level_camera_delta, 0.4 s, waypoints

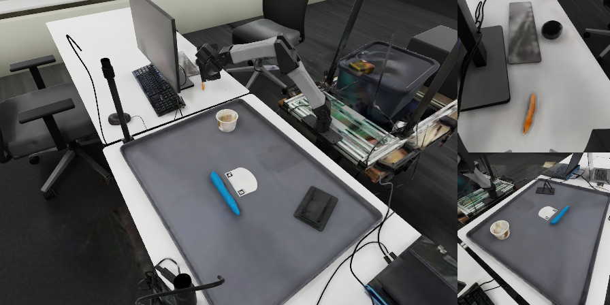R -91 720 1171, -31 58 76, 93 0 38, 41. Camera 799, 1 73 69, 100 -2 0

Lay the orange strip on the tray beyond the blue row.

R493527509500502497501
